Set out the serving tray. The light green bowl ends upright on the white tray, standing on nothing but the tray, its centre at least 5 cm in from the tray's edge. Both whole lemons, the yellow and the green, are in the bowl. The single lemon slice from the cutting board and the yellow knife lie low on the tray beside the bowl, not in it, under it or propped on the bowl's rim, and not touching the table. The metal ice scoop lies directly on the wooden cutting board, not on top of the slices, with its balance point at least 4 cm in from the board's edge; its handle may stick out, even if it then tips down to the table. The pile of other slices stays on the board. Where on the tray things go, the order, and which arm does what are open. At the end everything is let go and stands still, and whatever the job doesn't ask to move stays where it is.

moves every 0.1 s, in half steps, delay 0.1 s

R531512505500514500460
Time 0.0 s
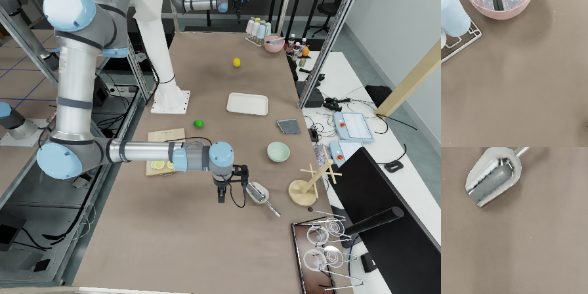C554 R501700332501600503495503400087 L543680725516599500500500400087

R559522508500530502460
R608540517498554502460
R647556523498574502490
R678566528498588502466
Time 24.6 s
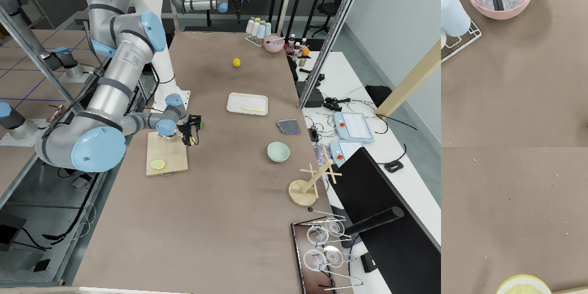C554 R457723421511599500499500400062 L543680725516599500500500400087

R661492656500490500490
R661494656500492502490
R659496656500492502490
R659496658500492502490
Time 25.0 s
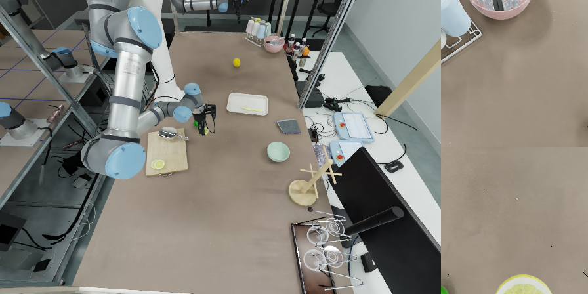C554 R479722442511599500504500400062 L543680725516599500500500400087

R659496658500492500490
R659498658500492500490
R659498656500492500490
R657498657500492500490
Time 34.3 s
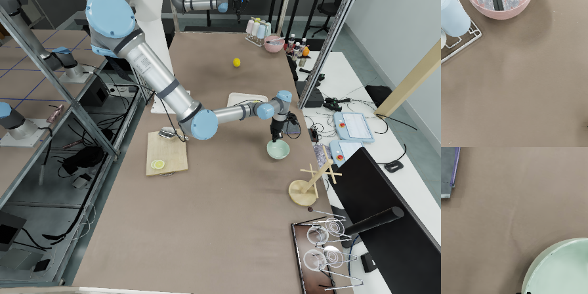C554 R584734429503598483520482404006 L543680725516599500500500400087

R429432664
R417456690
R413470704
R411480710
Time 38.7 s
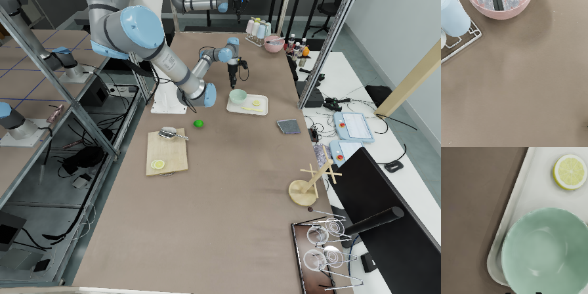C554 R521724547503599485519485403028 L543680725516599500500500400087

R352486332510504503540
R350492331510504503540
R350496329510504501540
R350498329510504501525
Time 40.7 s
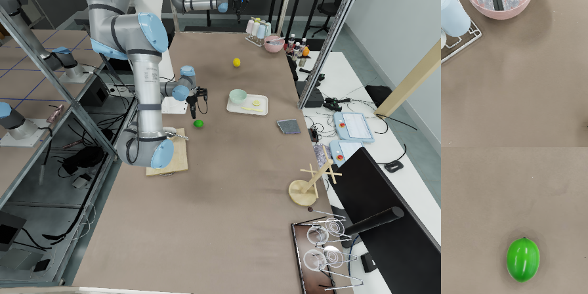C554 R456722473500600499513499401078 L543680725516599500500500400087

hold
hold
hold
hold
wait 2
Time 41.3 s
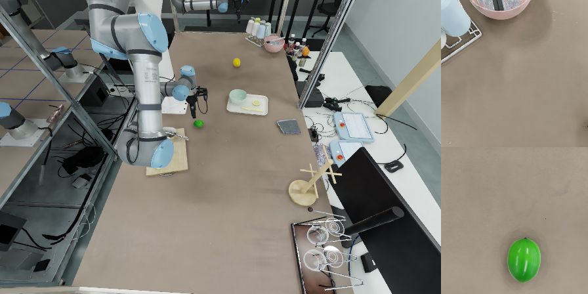C554 R456722473500600499513499401078 L543680725516599500500500400087

hold
R512524501500506500500
R524546503500512500500
R533582505502516500500
R537610506502518500500
R529616505502514500500
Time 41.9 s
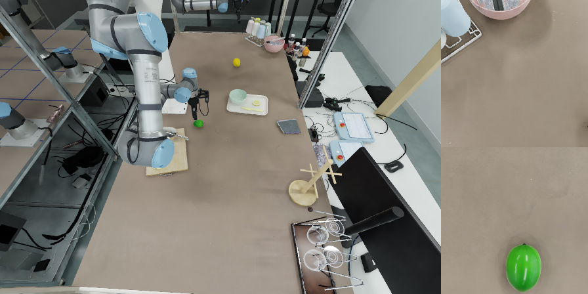C554 R459727473500600499509499400078 L543680725516599500500500400087

R521614504500510500500
R510590501
R504568502
R500544502
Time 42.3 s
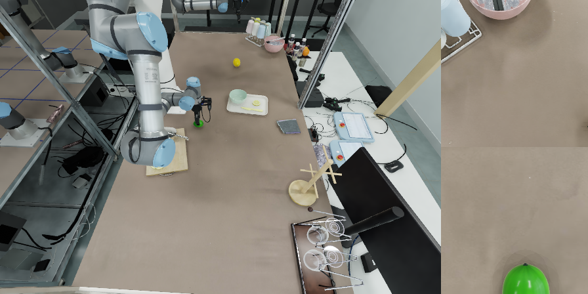C554 R462740474500600500504500400078 L543680725516599500500500400087

R498528502
R498514502500500500460
R498504502502500500460
R498500502502500500460
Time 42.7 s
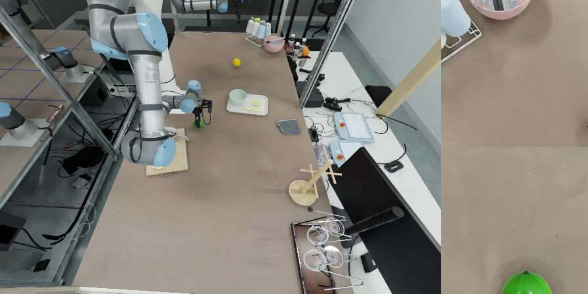C554 R462745474500600499504499400078 L543680725516599500500500400087

hold
R498500500500500500460
R498500500500500500460
R498500498500500500460
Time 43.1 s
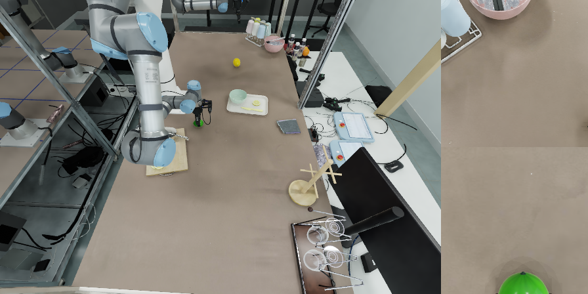C554 R462745474500600500504500400049 L543680725516599500500500400087

R498500498500500500460
R500476502500500500460
R502450504
R531424531
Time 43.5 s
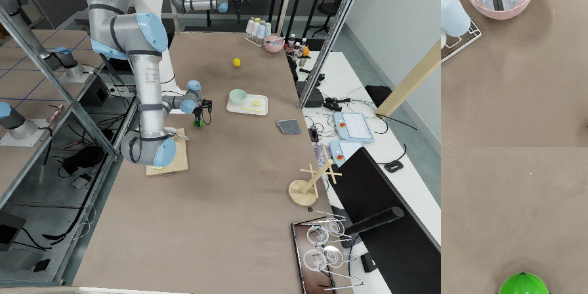C554 R462744474500600500504500400049 L543680725516599500500500400087

R562406556500502500490
R598410588
R624418610500506500490
R642434624
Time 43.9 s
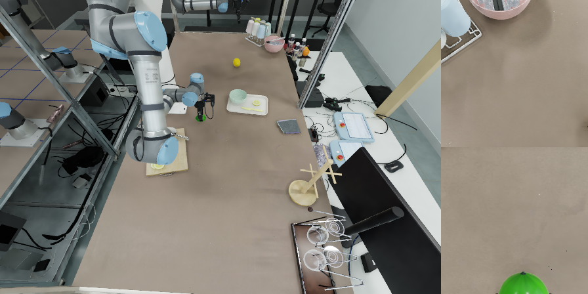C554 R470733481500600500503500400049 L543680725516599500500500400087

R652450631500506500490
R657458637500506500490
R661464640500506500490
R662466642500506500490
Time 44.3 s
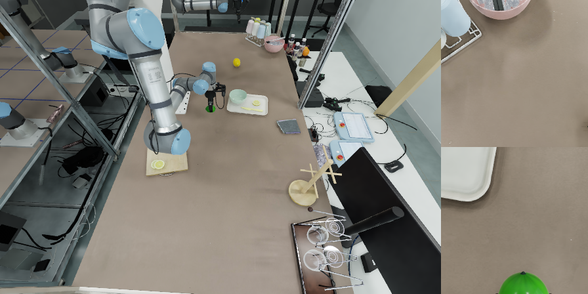C554 R486728495500600500501500400049 L543680725516599500500500400087

R664468642500506500490
R664470644500508500490
R664472644500508500490
R664482644500508500490
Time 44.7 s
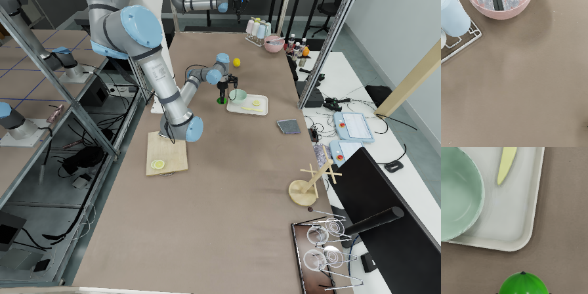C554 R506725512500600500498500400049 L543680725516599500500500400087

R664490642500506500490
R646524630
R630556613500504500490
R591578581
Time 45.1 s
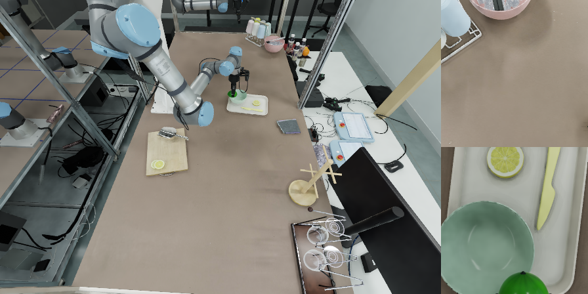C554 R525725529499600499495499400049 L543680725516599500500500400087

R559592550
R533578529
R516560514
R503542510
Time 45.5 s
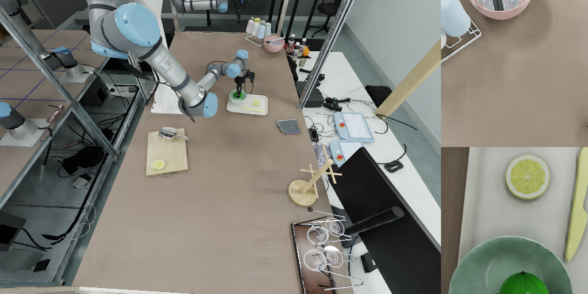C554 R534735536499600499494499400049 L543680725516599500500500400087

R499526506
R498516504502500500514
R498510504502500500511
R498506504502500500511
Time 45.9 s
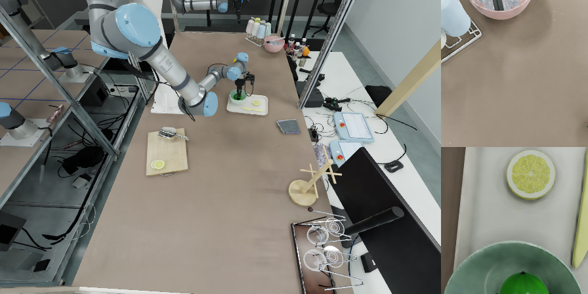C554 R534739537500600499494499400049 L543680725516599500500500400087

R496504502500500500511
R496502502500500500511
R496502500
R496502500
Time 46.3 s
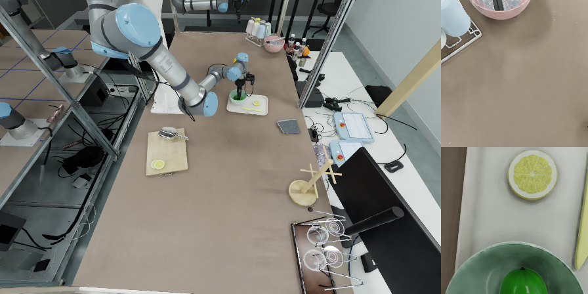C554 R534739537500600500494500400059 L543680725516599500500500400087

hold
hold
hold
hold
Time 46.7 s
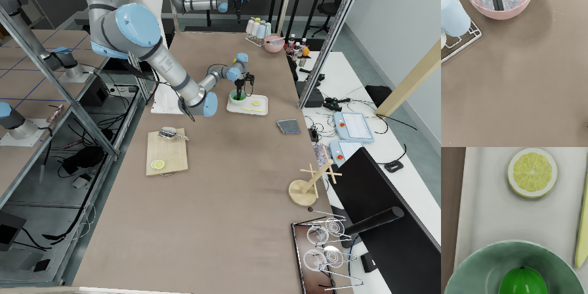C554 R534739537500600500494500400059 L543680725516599500500500400087

R500468502 L497518474502520502500
R500438502 L497538450507540505500
R489406467 L494568408511574509500
R479382434 L491594376513600511500
R462388385 L490612350515620512500
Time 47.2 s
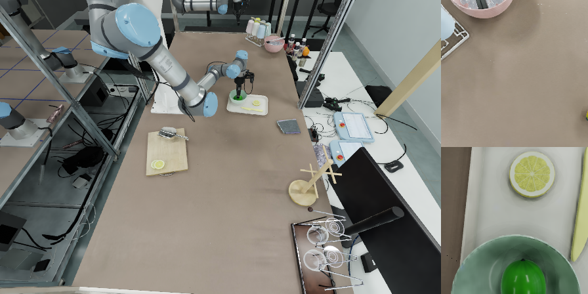C554 R533733537500600500494500400059 L543685720514599500485502401087

R446402349 L489622334513634513500
R435424322500500500528 L488628326514640515500
R428442306500500500528 L488632322512644515500
R425454297500500500528 L488632324510642515500
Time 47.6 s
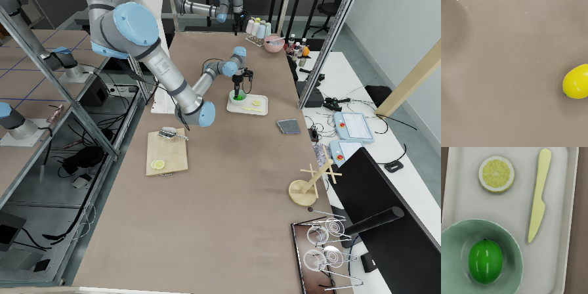C554 R527722521500600500494500400060 L542699701509600500436506423087

R422462293500500498528 L486632327506640516500
R425468297500500498519 L488614348503622512500
R425470301 L489598370501606510500
R436474328 L493568410501572508500
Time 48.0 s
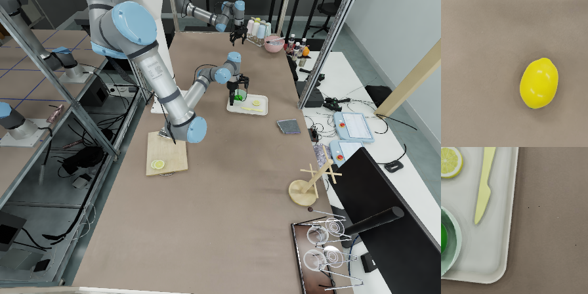C554 R518717496500600500494500400087 L540714681503600500405502470087

R445478353 L494544442500546504500
R463482399 L497524468500524502500
R477488438 L498512484500512502500
R489492467 L499506492500506500500
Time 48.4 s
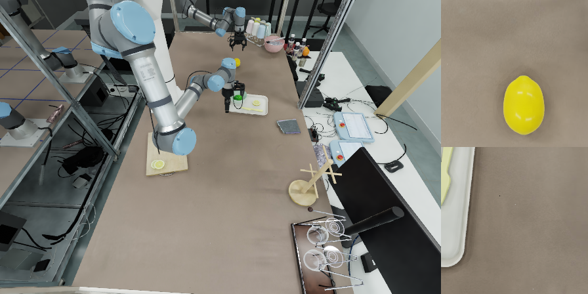C554 R510715478500600499494499400087 L540720673500600500400500494087

R496496484 L500504496
R501496492
R502498496
R504498498
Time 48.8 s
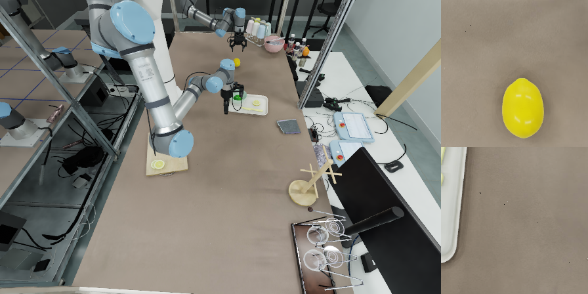C554 R509714475500600499494499400087 L539721672500600500400500496087

hold
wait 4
L501520486500496500500
L501542470500492500500
L502578458500490500500
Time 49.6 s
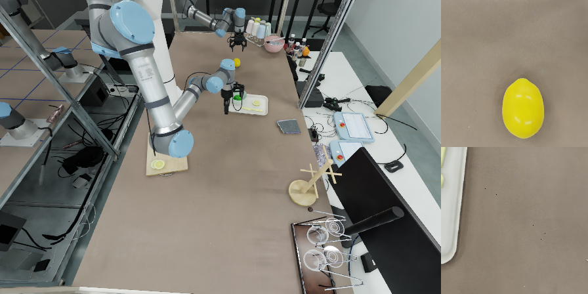C554 R510714475500600500494500400087 L539722671500600500400500495087

L503606447500490500500
L502614458500492500500
L501614470
L500592482
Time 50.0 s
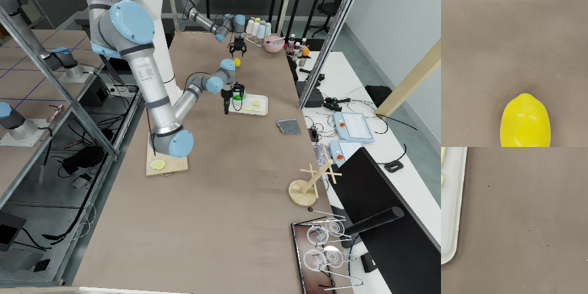C554 R510714475500600500494500400087 L540734666500600500400500491087

L499570490
L499546494
L500528496
L500514496500500500460
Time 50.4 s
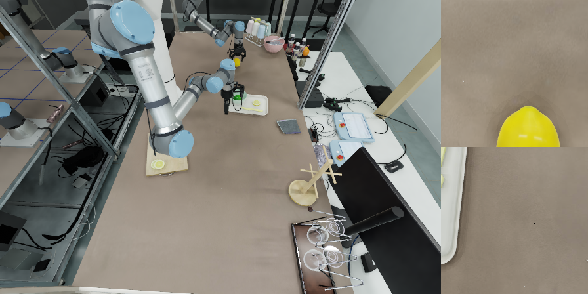C554 R510714475500600500494500400087 L540742665500600500401500490087

L502504496500500500460
L502500496500500500460
hold
L500498498500500500460
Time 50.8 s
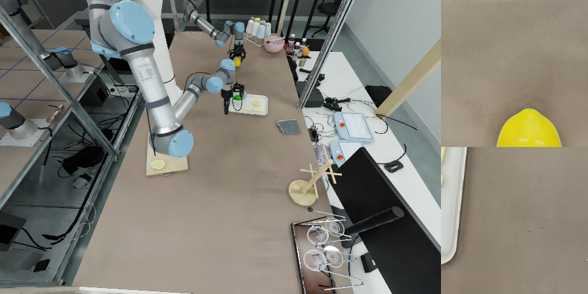C554 R510714475500600500494500400087 L540743665500600500401500490064

L500498500500500502460
L500500500500500502460
L500500500500500502460
L500500500500500500460
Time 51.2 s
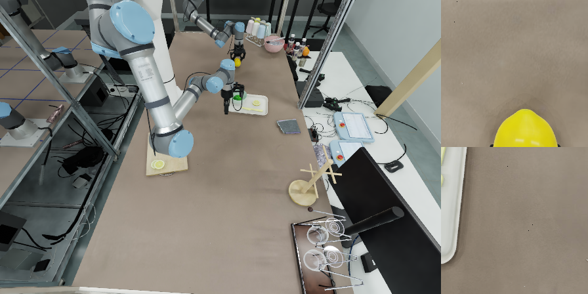C554 R510714475500600500494500400087 L540743665500600500401500490060

hold
L500474498
L499446494
L497420454500486500490
L497402414500472500490
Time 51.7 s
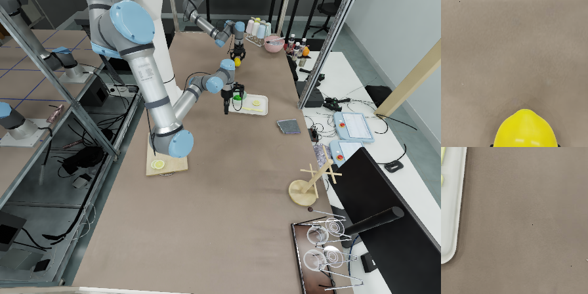C554 R510714475500600500494500400087 L540741664500600500401500490060

L494408366500456500490
L494416330500444500490
L492436304500436500490
L490450290500432500490
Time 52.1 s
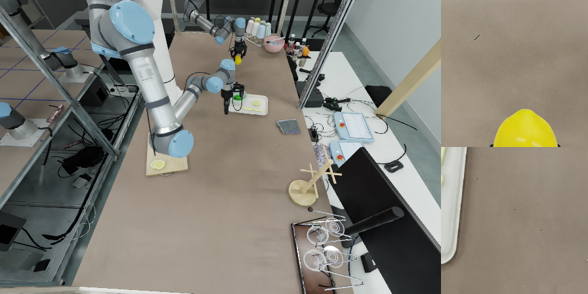C554 R510714475500600500494500400087 L539730650500600500403500474060

L489460282500430500490
L489466278500428500490
L489470276500428500490
L489472276500428500490
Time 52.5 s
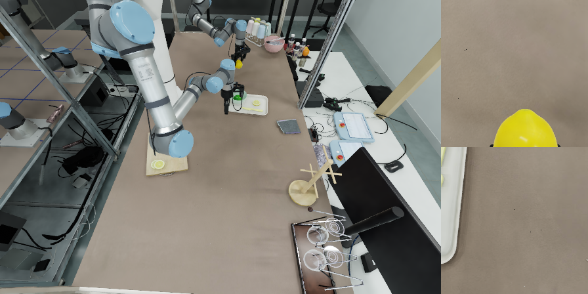C554 R510714475500600500494500400087 L538725622500600500417500444060

L489472274500428500490
L489474276500428500490
L489476276500428500490
L489476276500428500490
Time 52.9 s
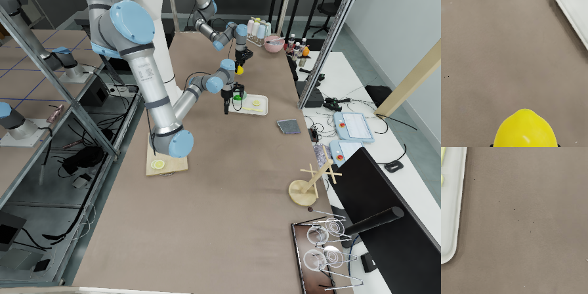C554 R510714475500600500494500400087 L538722598500600500435500424060

L489482276500428500490
L487488274500428500490
L488510284500430500490
L489532294500434500490
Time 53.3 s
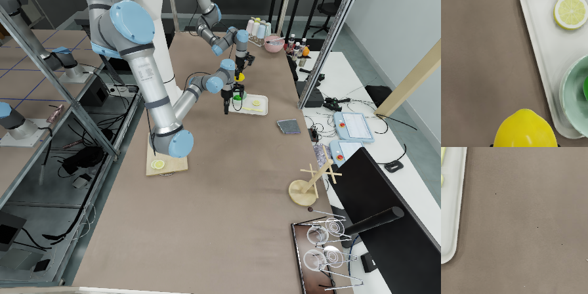C554 R510714475500600500494500400087 L536720568500600500464500407060

L490558344500450500490
L493576390500466500490
L495570434500480500490
L496558464500490500490
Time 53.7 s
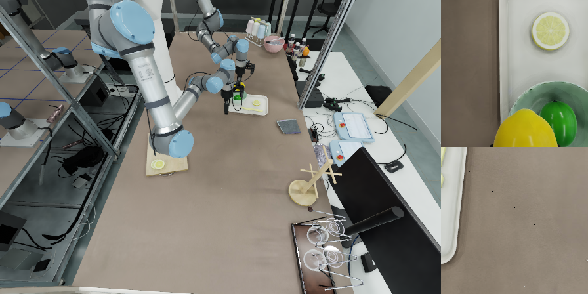C554 R510714475500600500494500400087 L535727550500600501484500401060

L498540480
L499526490
L499514494500498500514
L498508496500500500513
